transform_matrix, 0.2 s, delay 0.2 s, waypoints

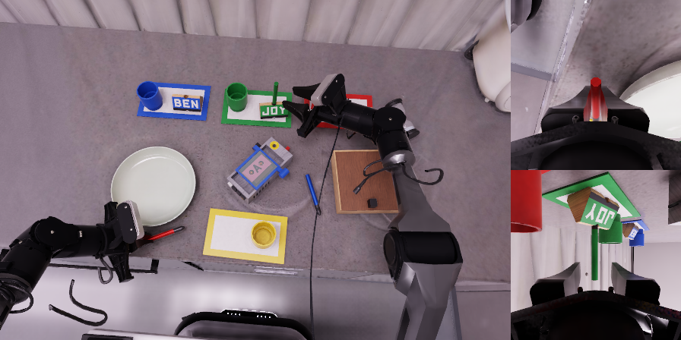R 582 -95 109, 48 81 -34, -86 51 0, 39. L 250 217 34, 18 -46 -87, 92 39 -2, 9. Camera 152 -26 762, 35 1 -94, 5 -100 1
right matrix: -0.169 -0.862 0.477 0.582 -0.291 0.506 0.812 -0.095 -0.942 -0.001 -0.337 0.109; gripper: 0.039
left matrix: -0.353 0.919 0.177 0.250 0.793 0.394 -0.464 0.217 -0.496 -0.024 -0.868 0.034; gripper: 0.009

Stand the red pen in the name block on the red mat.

right matrix: -0.169 -0.863 0.475 0.582 -0.291 0.505 0.813 -0.096 -0.942 -0.001 -0.337 0.110; gripper: 0.040
left matrix: -0.347 0.919 0.187 0.250 0.795 0.394 -0.461 0.217 -0.497 -0.012 -0.868 0.041; gripper: 0.000
